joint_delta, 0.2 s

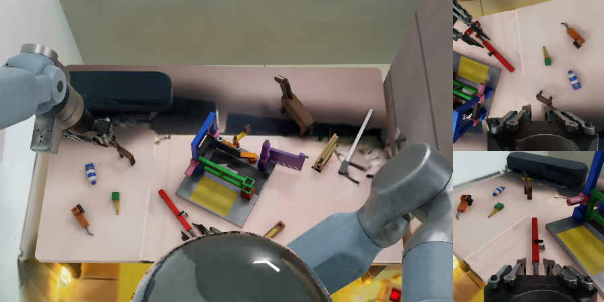R joints 2 70 -103 96 83 25 55, 400 45 12, 68 40 -61, 51 -86 0, 28. L joints -56 -69 132 -80 33 -32 -8, 547 184 165, 9 -25 -96, 27 94 -21, 18. Camera 5 8 1215, 43 -5 -90, -11 -99 0

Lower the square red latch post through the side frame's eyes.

R497501501494495501500472 L500500500500500500500501
